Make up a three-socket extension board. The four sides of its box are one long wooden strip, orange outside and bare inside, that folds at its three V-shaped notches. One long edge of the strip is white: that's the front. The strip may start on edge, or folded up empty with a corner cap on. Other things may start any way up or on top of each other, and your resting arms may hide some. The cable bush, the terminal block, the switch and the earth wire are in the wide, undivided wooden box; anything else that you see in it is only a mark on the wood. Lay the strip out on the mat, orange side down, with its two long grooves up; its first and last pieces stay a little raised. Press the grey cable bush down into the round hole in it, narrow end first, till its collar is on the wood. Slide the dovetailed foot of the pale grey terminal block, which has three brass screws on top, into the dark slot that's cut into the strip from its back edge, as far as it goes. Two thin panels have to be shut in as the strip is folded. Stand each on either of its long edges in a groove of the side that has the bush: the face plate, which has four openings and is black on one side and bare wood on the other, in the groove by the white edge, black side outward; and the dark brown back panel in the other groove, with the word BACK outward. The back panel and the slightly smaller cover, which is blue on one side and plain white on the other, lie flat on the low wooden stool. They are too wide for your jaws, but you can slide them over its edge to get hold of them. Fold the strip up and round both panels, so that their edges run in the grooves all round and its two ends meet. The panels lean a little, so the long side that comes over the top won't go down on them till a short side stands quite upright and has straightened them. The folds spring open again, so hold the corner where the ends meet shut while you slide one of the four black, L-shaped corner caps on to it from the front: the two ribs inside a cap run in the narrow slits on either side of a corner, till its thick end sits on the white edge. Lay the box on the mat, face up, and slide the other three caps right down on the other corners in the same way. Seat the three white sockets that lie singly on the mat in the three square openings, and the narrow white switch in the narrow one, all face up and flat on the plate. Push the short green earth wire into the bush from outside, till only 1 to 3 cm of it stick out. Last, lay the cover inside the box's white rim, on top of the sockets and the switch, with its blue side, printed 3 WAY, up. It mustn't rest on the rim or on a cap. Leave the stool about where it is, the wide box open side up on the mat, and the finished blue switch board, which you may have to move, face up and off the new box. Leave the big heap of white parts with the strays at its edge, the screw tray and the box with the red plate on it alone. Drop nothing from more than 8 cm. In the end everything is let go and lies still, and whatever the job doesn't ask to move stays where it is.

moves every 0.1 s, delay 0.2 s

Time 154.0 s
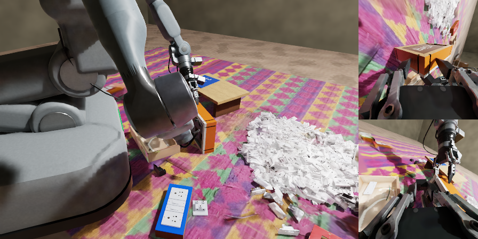C531 R498629485500532595587453516028e490550343 L520634499523570433522429433064e458503564

R500499506505495484490 L495505501
R501498506506495483490e495507507 L495505501
R500499506506496483490e494508508 L495505501
R501499506506497484490 L496505501
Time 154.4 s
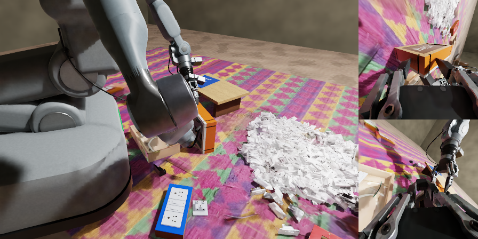C531 R498628488498525597570431519028e490552346 L520634499523570433522429433064e458503564

R499499506506496484490 L495505501
R499499506506496483490 L495505501
R501498506506497483490 L495505501
R501499506506498483490 L495505501
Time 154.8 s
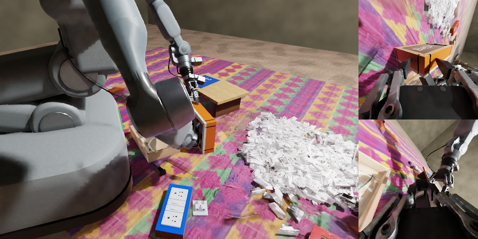C531 R498627490498517599552416516028e489555349 L520634499523570433522429433064e458503564

R500499506506498483490 L496505501
R500499506506497483490 L495505501
R501500506506497483490 L495505501
R501501506506498483490 L496505501
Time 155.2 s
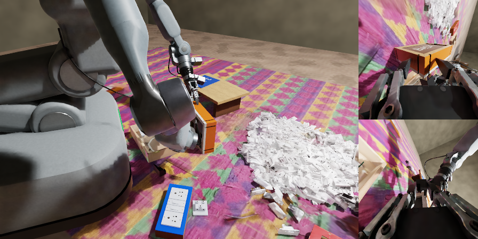C531 R497626493497509600528404509028e490557354 L520634499523570433522429433064e458503564

R500503506506498483490 L495505501
R500506503504498489490 L495505501
R501508501501499496490 L495505501
R501509500500500498490 L495505501
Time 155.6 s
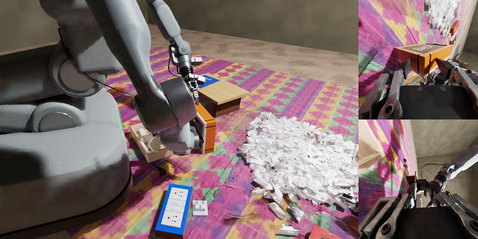C531 R497626495494501600502400501028e491559360 L520634499523570433522429433064e458503564

R500507501e494505507 L495505501
R499506501501500498490 L495505501
R500504500 L495505501
R499502500 L495505501
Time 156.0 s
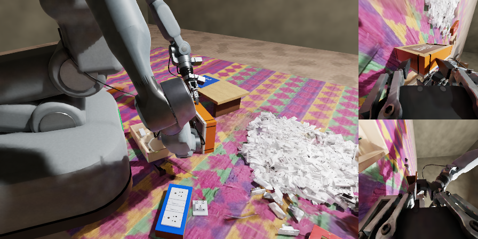C531 R498629495493501600499400501028e490560362 L520634499523570433522429433064e458503564

L495505501
R498499501 L495505501
R498499501 L495505501
R498499501 L495505501
L495505501
L495505501
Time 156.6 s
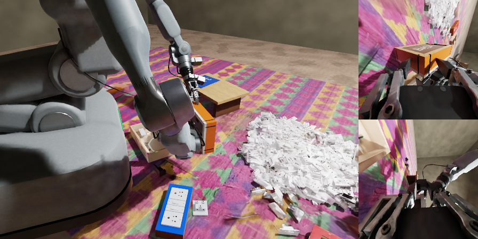C531 R497630495494501600499400501028e489561363 L520634499523570433522429433064e458503564

L495505501
L495505501
L495505501
L495505501
L495505501
L495505501
L495505501
L495505501
L495505501
L495505501
R504499502500504499490 L495505501
R507499505499509498490 L495505501
R505500505499508500490 L496505501
R504499503500505501490 L495505501
R507501502499503500490 L495505501
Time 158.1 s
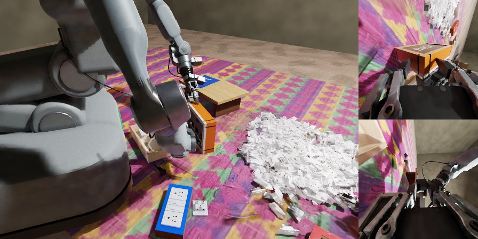C531 R499629497502501600498400501028e487561362 L520634499523570433522429433064e458503564

R507501502 L495505501
R506500502 L495505501
R508501502 L495505501
R510501503 L495505501
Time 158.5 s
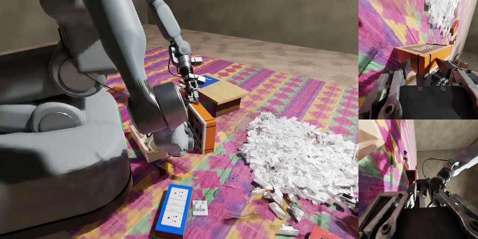C531 R501629498505501600498400501028e486562362 L520634499523570433522429433064e458503564

R509500503 L495505501
R506499502 L495505501
R503499501 L495505501
L495505501
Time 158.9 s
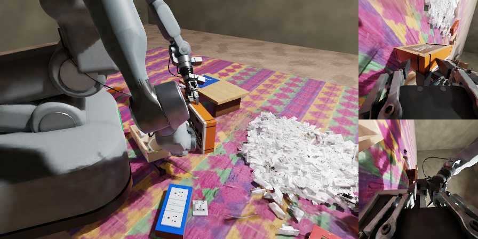C531 R503629498505502600498400502028e487562363 L520634499523570433522429433064e458503564

L495505501
L495505501
L495505501
L495505501
L495505501
L495505501
L495505501
L495505501
L495505501
L495505501
R505500502 L495505501
R509500503 L495505501
R510500504 L495505501
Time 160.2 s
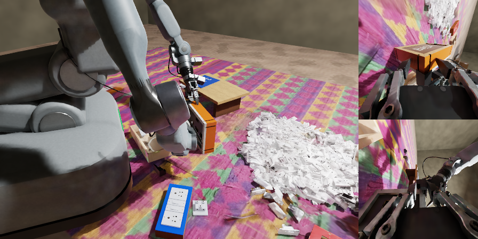C531 R504629499505502600498400502028e488562363 L520634499523570433522429433064e458503564

R506500502 L495505501
R505500502 L495505501
R506500502 L495505501
R507500503 L495505501
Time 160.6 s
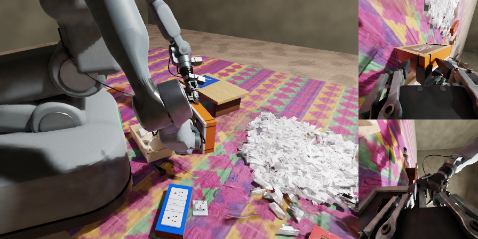C531 R507629499505502600498400502028e489562365 L520634499523570433522429433064e458503564

R507500503 L495505501
R506500502 L495505501
R504500502 L495505501
R504500501 L495505501
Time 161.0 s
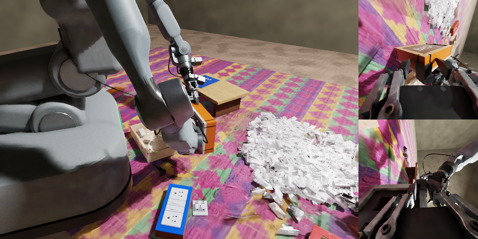C531 R509630500504502600498400502028e489562366 L520634499523570433522429433064e458503564

R503500501 L495505501
R503500501 L494505501
R503500501 L494505501
R503500501 L494505500
R502500501 L494505500
R502500501 L494505501
R502500501 L494505500
R502500500 L494505500
R502500500 L494505500
R502500500 L494505500
L494505500
L494505500
L494505500
L494505500
R504500501 L493505500
R506501502 L493505500
R505501501 L493505500
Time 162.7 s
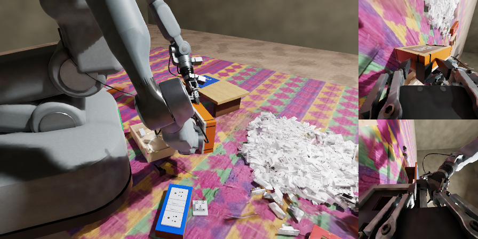C531 R509629501504502600498400502028e490562366 L521634499524570433521429433064e458503564

R504501500 L492505499
R503501499 L491506499
R503501499 L491506499
R503501499 L491506499
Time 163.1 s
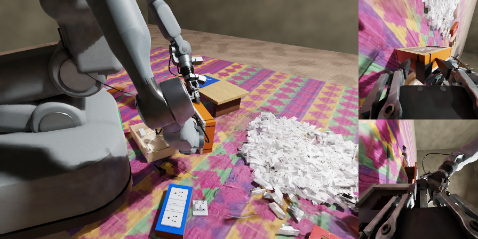C531 R510629501504501600498400501028e490562367 L521634500524570433521429433064e458503564

R503501499 L491506499
R503501499 L491506499
R502501499 L491506499
R502501499 L490506499
R502501499 L490506499
R502501499 L490506499
R502501499 L490506499
R502501499 L490506499
R502501499500500500514 L490506499
R501501500500500500513 L490506499
R501501500500501500511 L490506499
R499502498 L490506499
R499502498 L490506498
R499502498 L491505499
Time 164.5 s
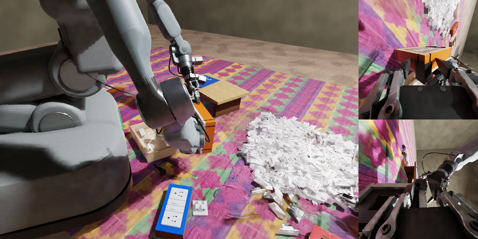C531 R511629502505501600498400501039e490562367 L521634500524570433521429433064e458503564

R499502499 L491505499
R499501499 L491505499
L491505499
L491505499
L491505499
L491505499
L491505499
L491505499
L491505499
L492505499
L492505499
R500500491 L494504499500500501514
R500500482 L496502500
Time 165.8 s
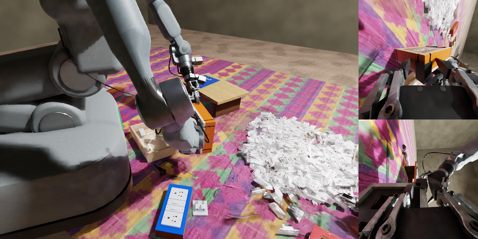C531 R511629501505501600498400501040e490562367 L521634500524570433521429433064e458503564

R501500476500501500500 L499500500
R500499476500502500500 L506496501500500499494
R500498474501506501500 L504491506500500498509
R503498471501510501500 L502487510500500499511
